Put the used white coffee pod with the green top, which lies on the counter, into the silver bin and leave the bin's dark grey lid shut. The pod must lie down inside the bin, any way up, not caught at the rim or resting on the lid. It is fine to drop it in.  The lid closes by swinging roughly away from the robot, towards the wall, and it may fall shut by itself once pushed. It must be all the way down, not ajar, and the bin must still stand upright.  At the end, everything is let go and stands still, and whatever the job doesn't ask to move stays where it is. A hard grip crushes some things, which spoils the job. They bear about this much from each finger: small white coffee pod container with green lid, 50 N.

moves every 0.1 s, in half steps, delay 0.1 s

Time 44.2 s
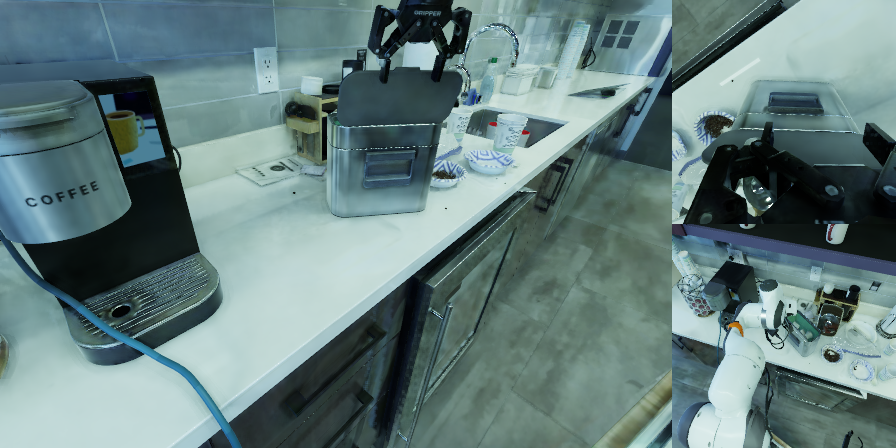C533 R526530397496598521402500480088e619453306

R488508597
R486504577
R485502571
R486502564
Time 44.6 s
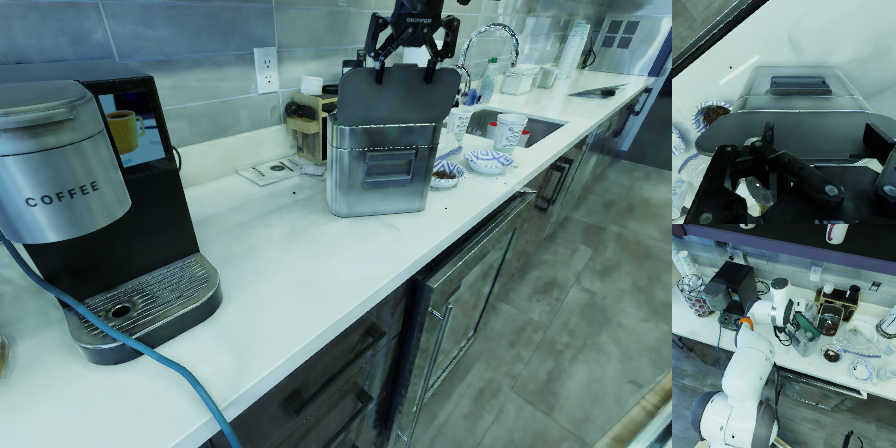C533 R525531408495598521402499482088e616454312

R489500560
R492500554
R495502546
R498502539
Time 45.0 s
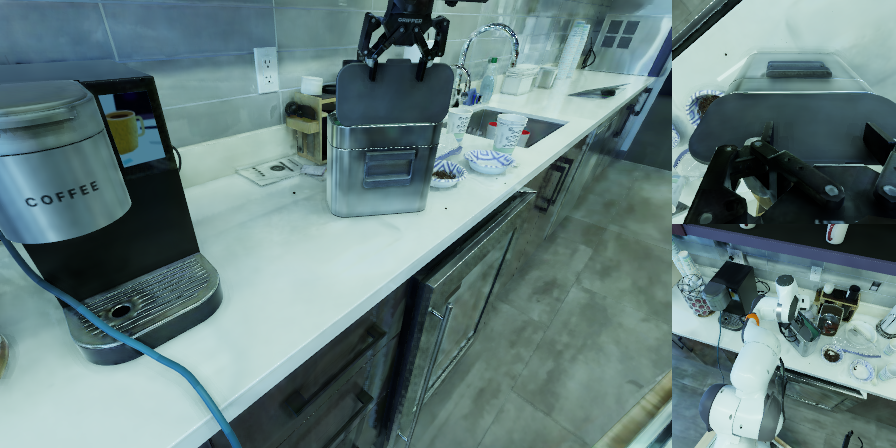C533 R522531414494597522402498482088e614456317

R502502533
R502500530
R504500529
R504500529
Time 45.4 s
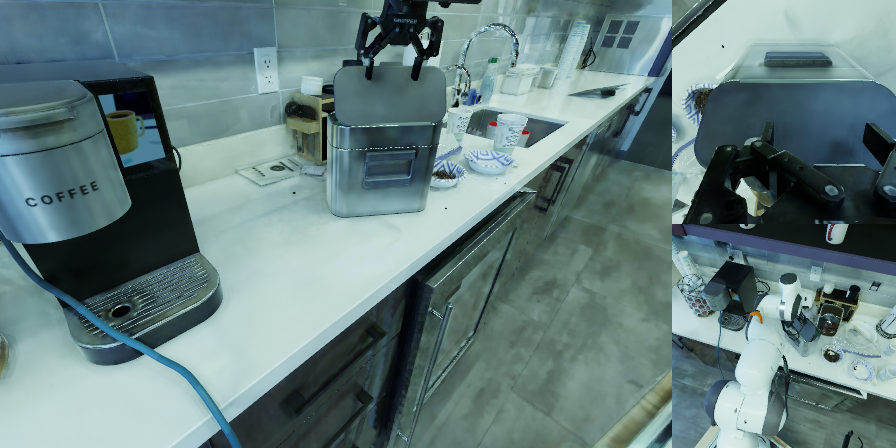C533 R521531418494597522402498482088e612457320

R506502524
R507502517
R508502511
R509500509
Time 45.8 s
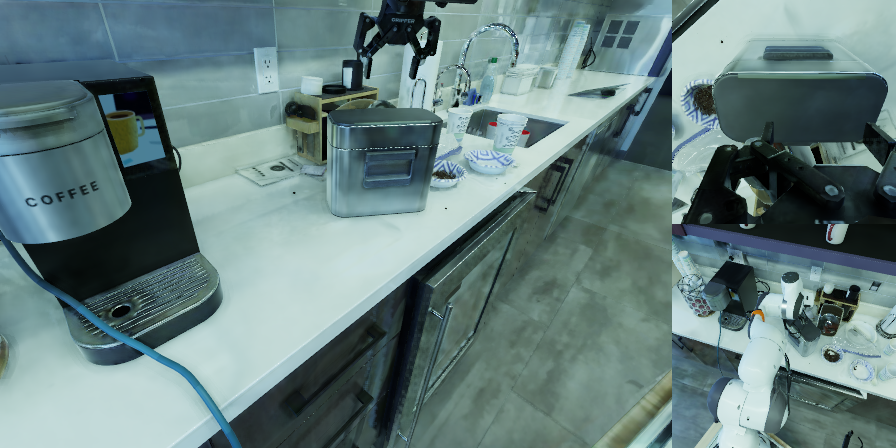C533 R521531420494597522402498482088e611458322

R509500509
R508500507
R505502504
hold
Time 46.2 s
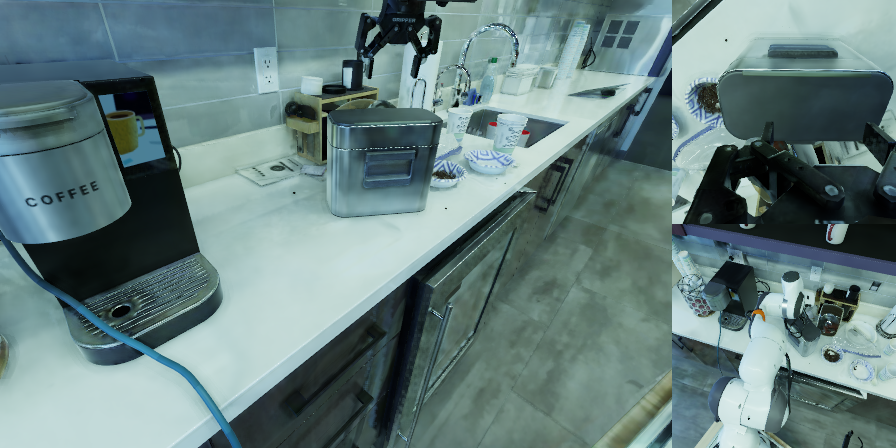C533 R522531421496597522402500482088e611458322

hold
hold
hold
hold
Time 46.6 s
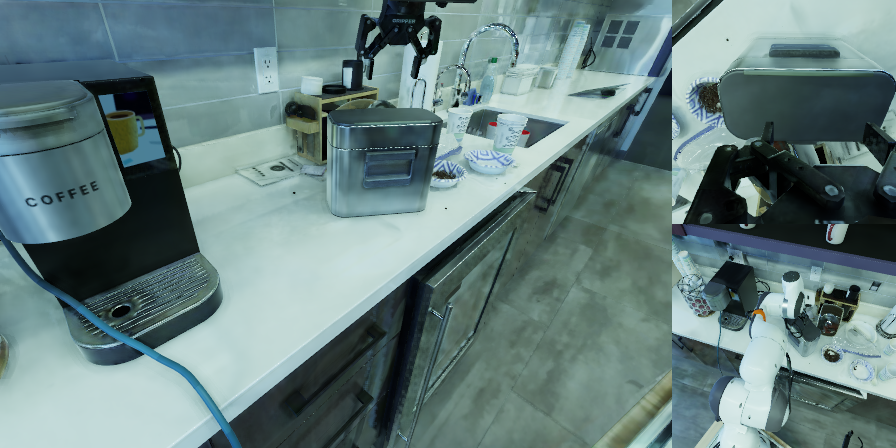C533 R522531421496598522402500482088e611458323

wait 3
R503488492
R502478483
R506456468
R510436454
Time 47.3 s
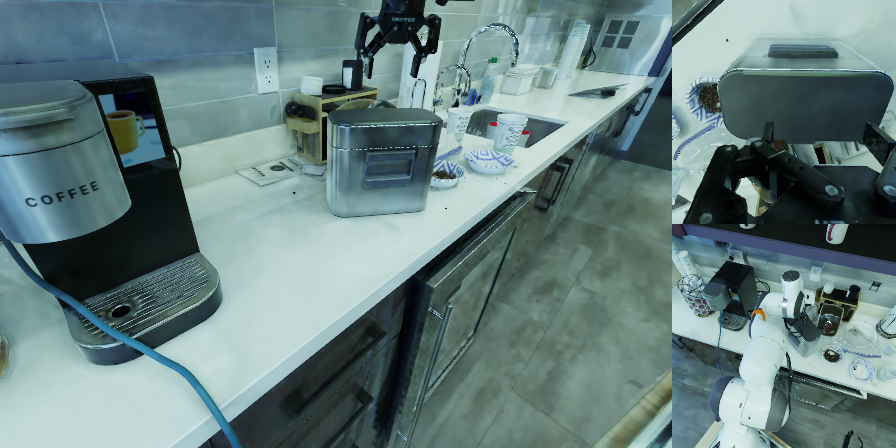C533 R522530421496598522402500482088e611458322

R514420441
R515412434
R514424436
R511440443
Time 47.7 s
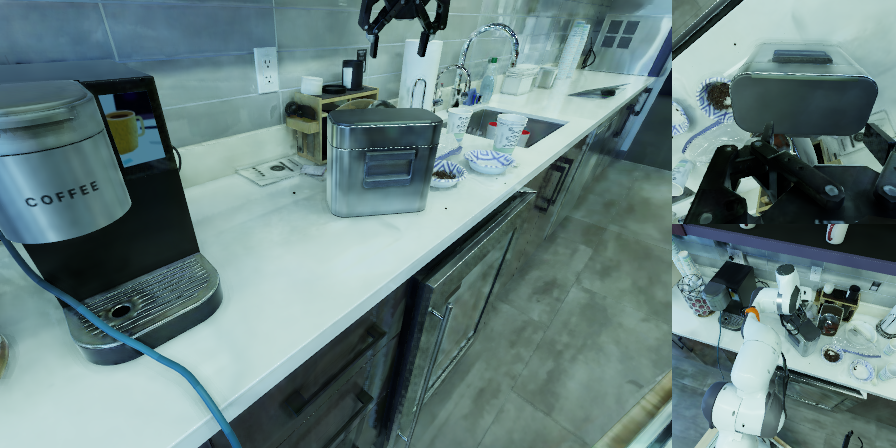C533 R523519415497597523402502481088e613456318

R505466459
R501486472
R499498480
R498504483
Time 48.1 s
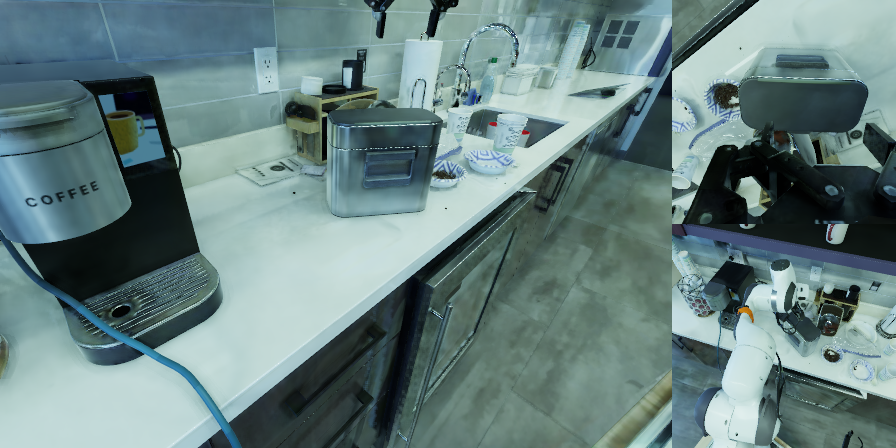C533 R525513411497597524402502481088e615454314

R497504486
R500504487
R502502490
R503502494
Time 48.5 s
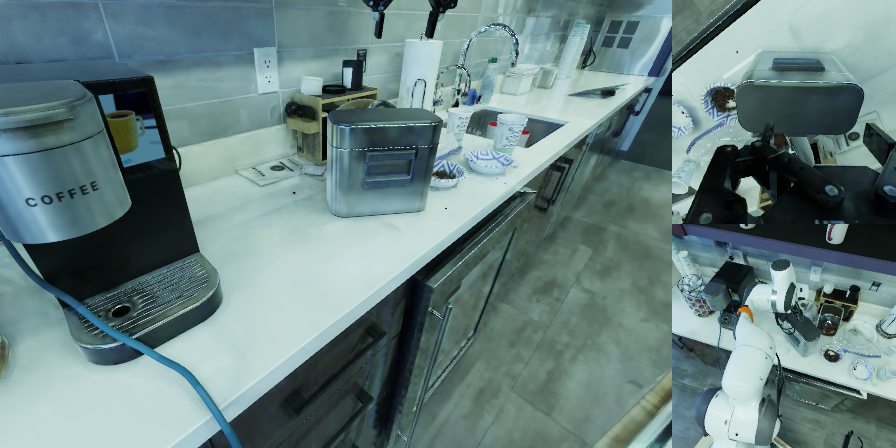C533 R524513409496598522402500482088e615454313

R504500495
R504500498
hold
hold
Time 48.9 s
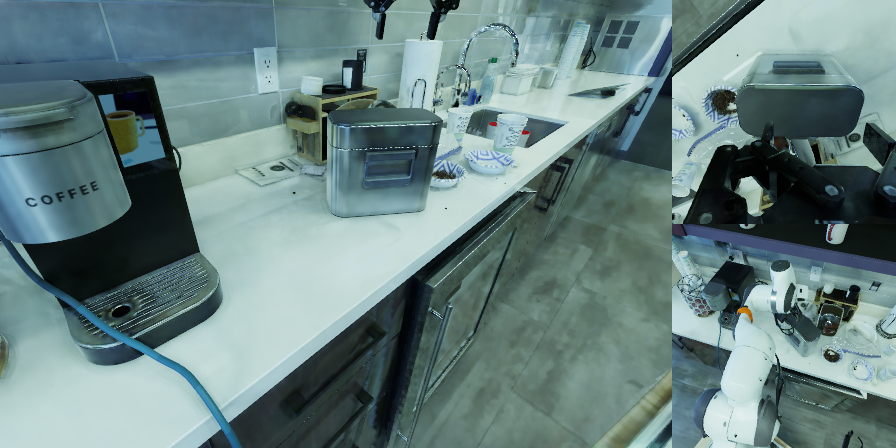C533 R525513408496598521402500482088e616454313

hold
R497500504
R497500504
R497500504
R497500504
hold
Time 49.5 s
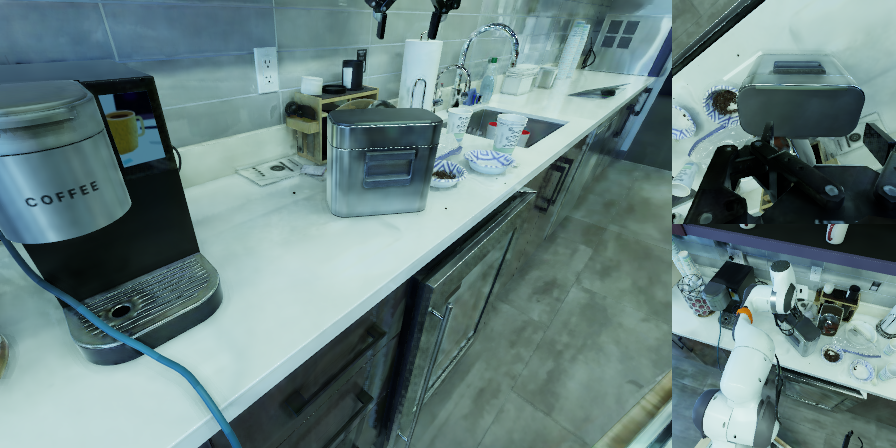C533 R525513408496598522402500482088e616454313

hold
hold
hold
hold
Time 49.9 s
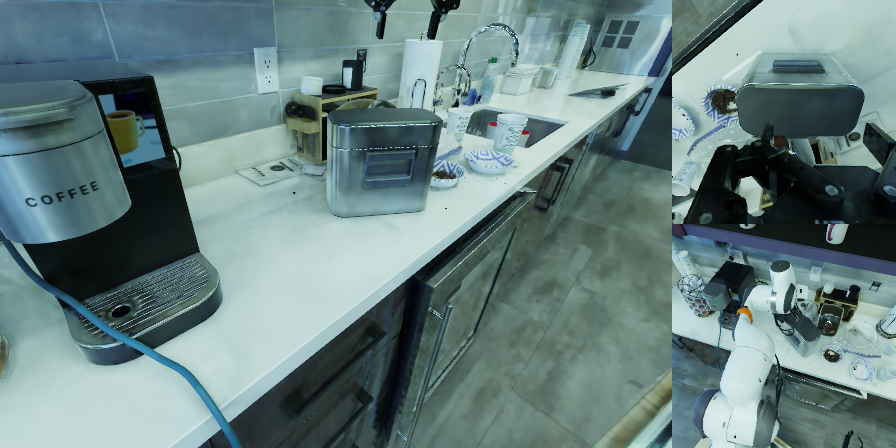C533 R524513409496597522402500482088e616454313

hold
hold
hold
hold
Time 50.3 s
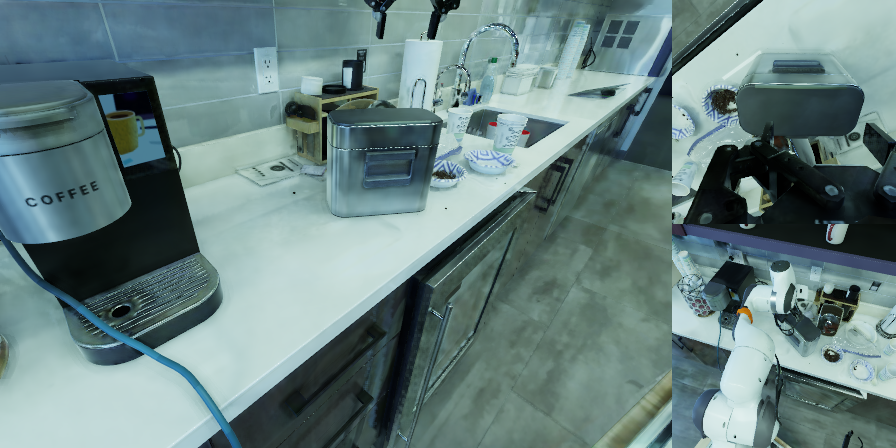C533 R524513409496597522402500482088e616454313

hold
hold
hold
hold
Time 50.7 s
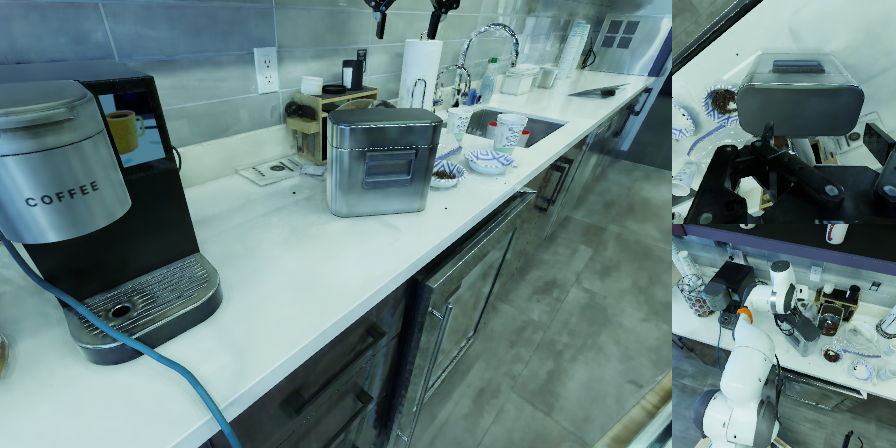C533 R524513409496597522402500482088e616454313

hold
hold
hold
hold
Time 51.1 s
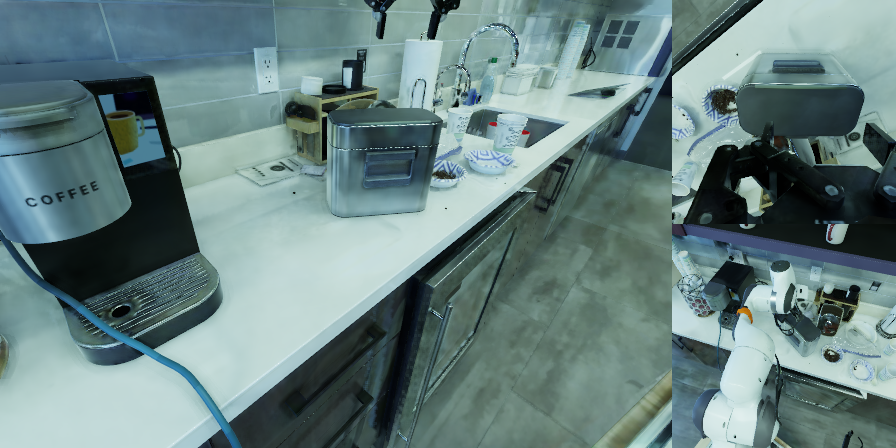C533 R524513409496597522402500482088e616454313

done
